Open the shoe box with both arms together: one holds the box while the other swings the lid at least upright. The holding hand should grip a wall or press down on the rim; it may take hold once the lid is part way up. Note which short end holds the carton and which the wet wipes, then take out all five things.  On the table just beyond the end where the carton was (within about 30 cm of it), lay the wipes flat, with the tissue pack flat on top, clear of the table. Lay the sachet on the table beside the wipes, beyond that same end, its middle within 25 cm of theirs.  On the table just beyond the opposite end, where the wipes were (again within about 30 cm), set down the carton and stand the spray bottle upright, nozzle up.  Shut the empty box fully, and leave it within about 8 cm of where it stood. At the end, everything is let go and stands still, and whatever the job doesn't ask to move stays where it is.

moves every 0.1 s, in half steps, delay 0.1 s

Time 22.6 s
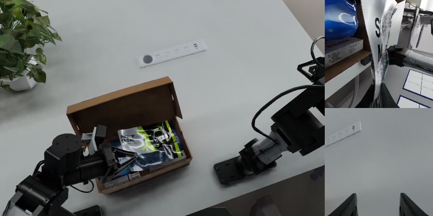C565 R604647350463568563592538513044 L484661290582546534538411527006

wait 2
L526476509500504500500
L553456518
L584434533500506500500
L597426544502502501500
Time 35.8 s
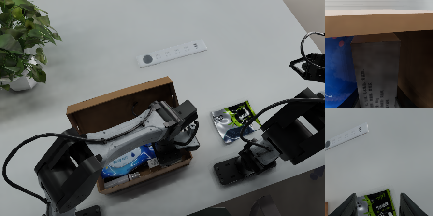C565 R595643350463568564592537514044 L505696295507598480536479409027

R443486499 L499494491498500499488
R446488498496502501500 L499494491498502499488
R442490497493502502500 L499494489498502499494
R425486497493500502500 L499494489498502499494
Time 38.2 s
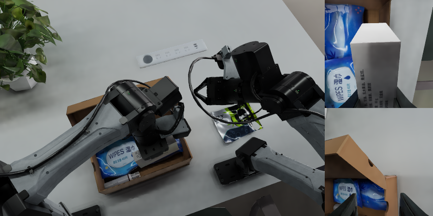C565 R527648329444574538583548529044 L496660294519598491541484410026

R442514508519512517500 L454426497515468482500
R438518502519512519500 L452428498514466484500
R435520499517512523496 L449432499512464483500
R434516501519514526500 L449434501512462483500
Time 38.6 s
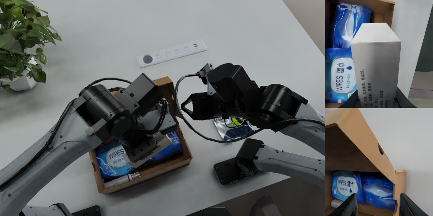C565 R519656323443574535581548533044 L491651293528596500552485416026

R432518500518514527500 L446438498512462485500
R449496512516516527500 L458454498508472488500
R447498511516516527500 L457456496508472490500
R441504505516514527500 L452458498508468490500
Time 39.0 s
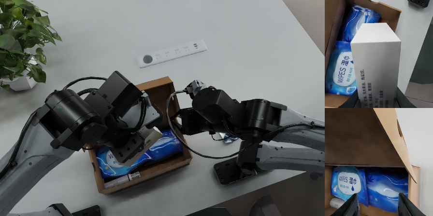C565 R512664318440571536579550535041 L486644293534594509562485423026

R432524489513510524500 L444452497508464488500
R446512498511510523500 L453456496508472490500
R444506502512514525500 L451458496508470490500
R438508496512512527500 L448462497508468490500
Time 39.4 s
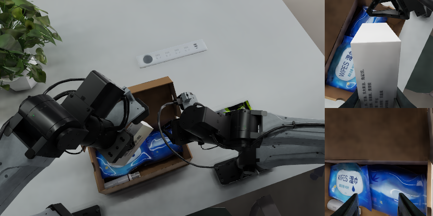C565 R505672313439571536579550537041 L481640293536592515571483432026

R430518482512510527500 L441458499510464489500
R445506494510510525500 L453462496510472491500
R444506496510512527500 L447462494510468491500
R439504492511514529500 L437462497510460491500
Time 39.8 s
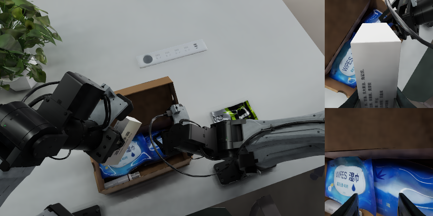C565 R499679308438570536578550539041 L475636293538590522579481441026

R446502492512512527500 L441464499510464491500
R462492500509512524500 L432462495511458491500
R476470515507514528500 L425466495511454491500
R480464516508512526500 L410470496511448493500
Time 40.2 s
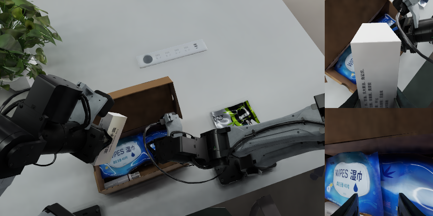C565 R494684305436568537577551539041 L468633294537588530587479456026

R484470516507510522500 L404472496513444494500
R488474515507510517500 L402482496510444497500
R491476514507510517500 L403490494508446501500
R492478512507508515500 L403506494503448503500
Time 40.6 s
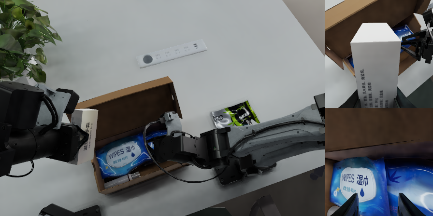C565 R493683306434565539575554538041 L454631294529586542596478481026

R492480510504506512500 L405516495502450507500
R492482504503502510500 L429512492502464507500
R494486500502500507500 L437524493497472509500
R496494499 L439534494494474511500
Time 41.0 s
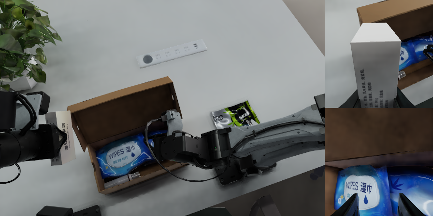C565 R492681308433560543574557537041 L441635295516589544598480505026

L437544493492474512500
R501504498 L444552496492482512500
R501506498 L451554500492486512500
R501504498 L454560505492490512500
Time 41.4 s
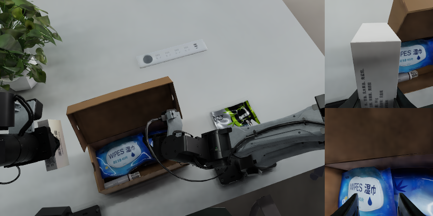C565 R491680308431559543573558537041 L434646293508594534596484521026

R501504498 L465536509498494512500
R501504498 L468542512497496509500
R501504498 L470550513495496509500
R501504498 L467568510491494507500
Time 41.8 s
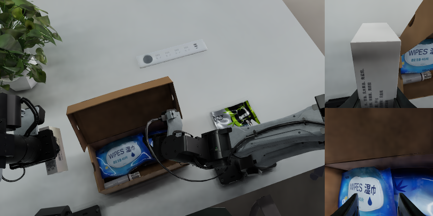C565 R491680308431559543573558537041 L430656292505597524596488526026

R501504498 L471546509495496509500
R501504498 L475546512497498508500
R501504498 L476552513498500506500
R503504499 L476572509490498505500
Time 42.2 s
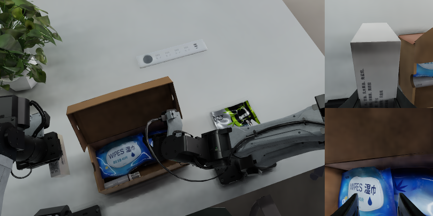C565 R491680308431559543573558537041 L428667292505599515595491530026

R503504499 L478550509494500504500
R501504498 L481548512497500503500
R501504498 L483554513499500504500
R501504498 L485574507491502501500
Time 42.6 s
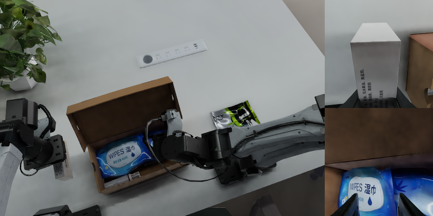C565 R491680308431559543573558537041 L427678292506600507595492532026

R503504499 L485552507
R503504499 L485548514499502502500
R503504499 L484548516503502503500
R503504499 L487548508
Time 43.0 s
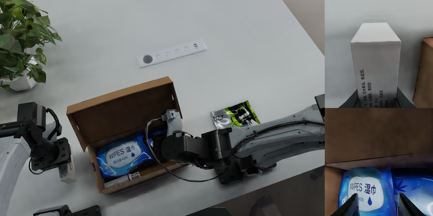C565 R491680308431559543573558537041 L426689292507600500595493532026

R503504499 L487538506
L487514513509500505514
L487502513509500505505
L487496508507500505517
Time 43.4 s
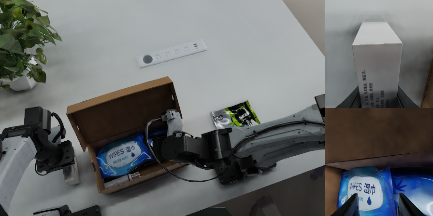C565 R491680307432559543573558537041 L426696293507600499595493532032

L489494502503500503512
L490478499501500503509
L491464497
L487440495
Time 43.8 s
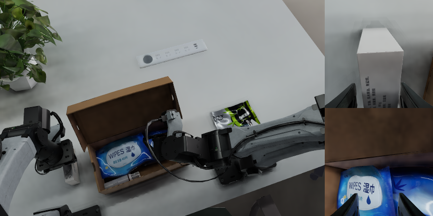C565 R491680307432559543573557537041 L426696294507600501595493532046

L486422497
L486424493
L488434485499502502510
L489446477496502501510
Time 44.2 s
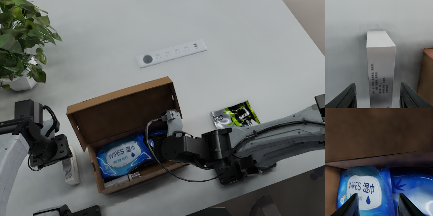C565 R492680307432559543573557537041 L424688295506600503594493532049

L488450479497502501505
L489452482
L491456484
L490458486
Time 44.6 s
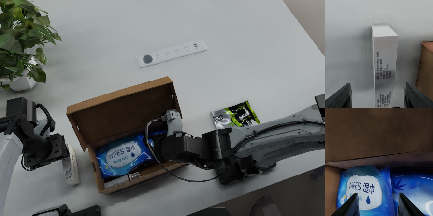C565 R492680307432559543573557537041 L423684294507600502594493533056

L490460486
L489460488
L492462487
L493466489
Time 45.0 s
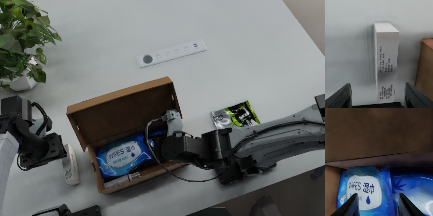C565 R492680307432559543573557537041 L422681293507600502594493533056

L495472490
L495474490
L494476492
L494476492
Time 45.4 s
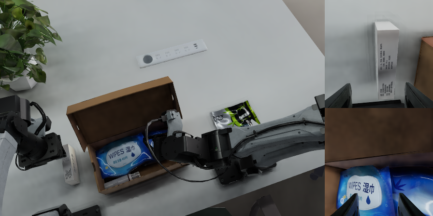C565 R492680307432559543573557537041 L422680293507600501594493532056

L494476494
L496480494
L498488493
L500496494
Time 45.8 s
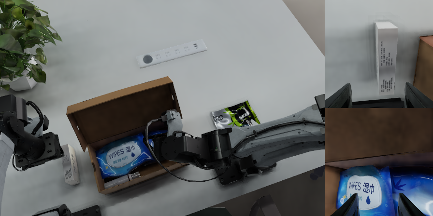C565 R492680307432559543573557537041 L421677293506600503595493532056

hold
hold
hold
hold
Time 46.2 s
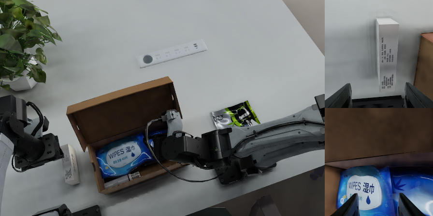C565 R492680307432559543573557537041 L421677292506600502595494532056

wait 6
R490522505
R482544509499504502500
R475558510
R466552512499504510500
R460526512500504519500
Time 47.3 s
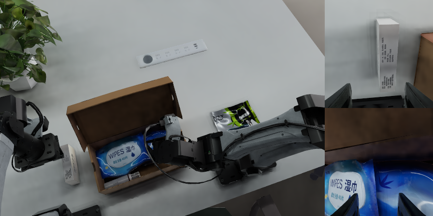C565 R492690307435563543576553537041 L421677292506600502595494532056

R466518512499504516500
R478520509499502508500
R484518509
R487516506
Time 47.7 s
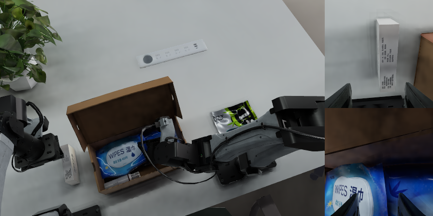C565 R486692308431558543572559537041 L421677292506600502595494532056

R487514506
R484510503501502498500
R480506502
R477504500500504500500
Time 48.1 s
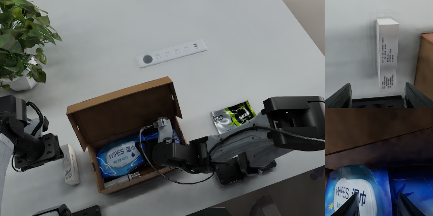C565 R484693307430557543571560536041 L421677292506600502595494532056

R475500500499504504500
R474496502496506511500
R473490499492504518500
R470482496485506531495
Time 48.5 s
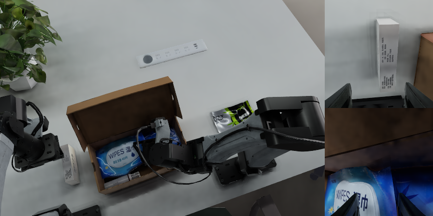C565 R482693308430556544571560536041 L421677292506600502595494532056

R468476493482506540495
R470474494481506544494
R468470493481504544500
R472472495484502535476
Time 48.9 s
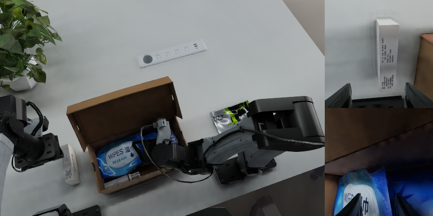C565 R481693308426550544565570530034 L421677292506600502595494532056

R478474497489500526477
R484476499493500521478
R487480500493500519483
R491478501494500517485
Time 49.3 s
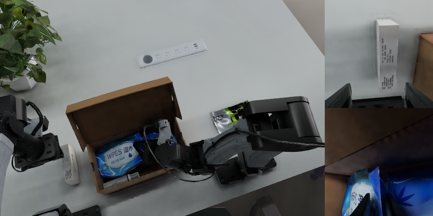C565 R480693307422547542560575528017 L421677292506600502595494532056

R500500500500500500485
R500500500500500500485
hold
R501500504
R498494506499502504490
R497488509497502508490
R493480508494502511490
R489472507494502513490
R491458507493502514490
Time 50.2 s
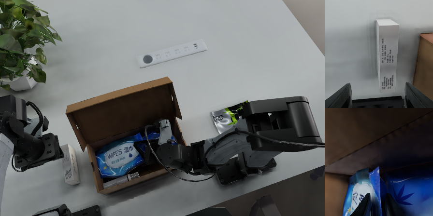C565 R480693307422546542559576528016 L421677292506600502595494532056

R494446506490502518490
R496428505489500519490
R494416504488500523490
R500400500485500526490
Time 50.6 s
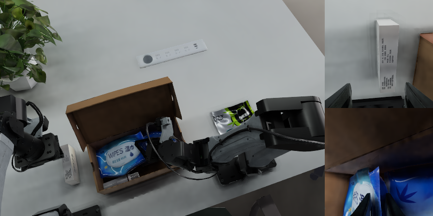C565 R482689307421546540558577526016 L421677292506600502595494532056

R504392495482498528490
R511382487480496527490
R514374484478496526490
R515370480476496526490
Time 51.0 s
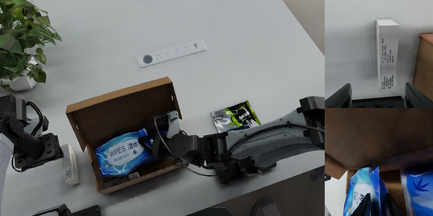C565 R486678306417544535553582522016 L421677292506600502595494532056

R514364477476494528490
R506394483481496523490
R498426489487498519490
R489450494491500514490
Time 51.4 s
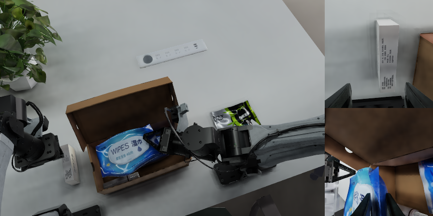C565 R490665304414541531547587516016 L421677292506600502595494532056

R485450495492500516490
R480438495493500521490
R477432494494500523490
R478436497496500524490
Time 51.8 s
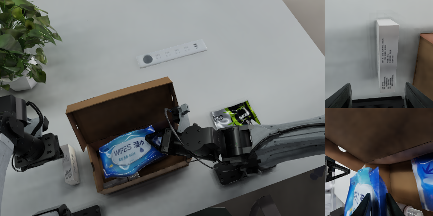C565 R491666304415544530550586514016 L421677292506600502595494532056

R484450497498500518490
R490468499497500514490
R494478500499500510490
R494480500499500508490
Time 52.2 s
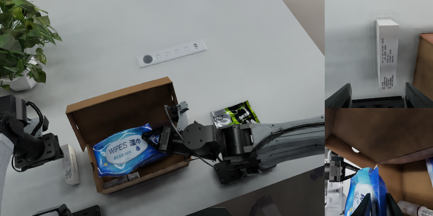C565 R489661303413539530545589513016 L421677292506600502595494532056

R496486501500500506490
R497490501
R499496502
hold
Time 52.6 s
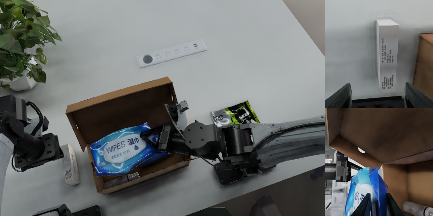C565 R488659303412537529542590513016 L421677292506600502595494532056

hold
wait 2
R513474511501504496490
R524444523501508496490
R540414537503514492490
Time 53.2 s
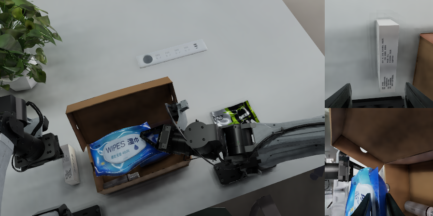C565 R488656303411535529540591513016 L421677292506600502595494532056

R551410549503518486490
R561430555502522475490
R564452558502524465490
R570468560502528458490
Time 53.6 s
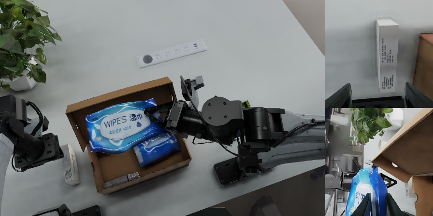C565 R493632310412528537534594509015 L421677292506600502595494532056

R573472565502530456490
R574478572503534454490
R578484580503540454490
R577502577503540454490
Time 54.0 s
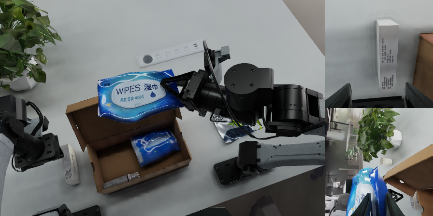C565 R503614320419531550538592505015 L421677292506600502595494532056

R572518574501540454490
R566528565500536456490
R568534568502538456490
R573536572502540458490
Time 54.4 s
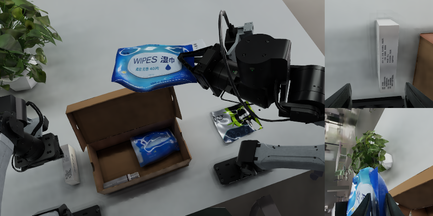C565 R512608330433537564547588498015 L421677292506600502595494532056

R564540565500536462490
R564548565502536463490
R564560565502536465490
R561564561500534464490
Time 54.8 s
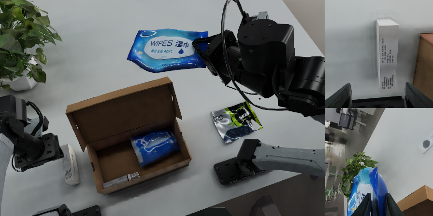C565 R521608340449540576553584491015 L421677292506600502595494532056

R557588562498534463490
R550600557497532465490
R550604557497532467490
R550598551499528472490
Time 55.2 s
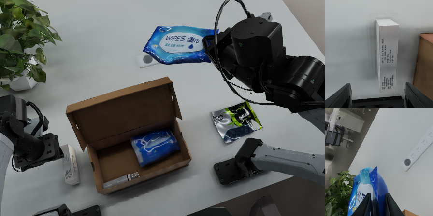C565 R528617348466546582560578481015 L421677292506600502595494532056

R548590546504526476490
R545590541505524479490
R540594537503522480490
R538596536503522480490
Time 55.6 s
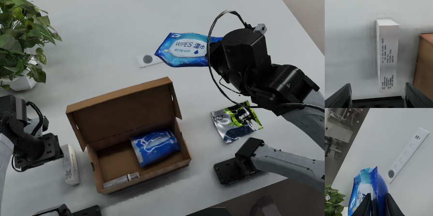C565 R534630354478548585563573475015 L421677292506600502595494532056

R536594531501520479490
R533598526500518481490
R534598524500518481490
R535598521500516481490
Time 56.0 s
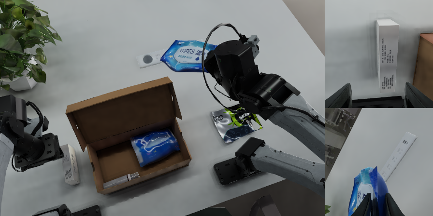C565 R536643358485549586565570471015 L421677292506600502595494532056

R532600517500516481490
R531602515500514481490
R530602512498514482490
R530606512498512482490
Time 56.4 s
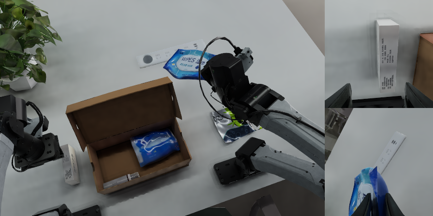C565 R538657360490550586567568469015 L421677292506600502595494532056

R528610512496512480490
R527610507495512479490
R528610503496510482490
R530606500497510484490
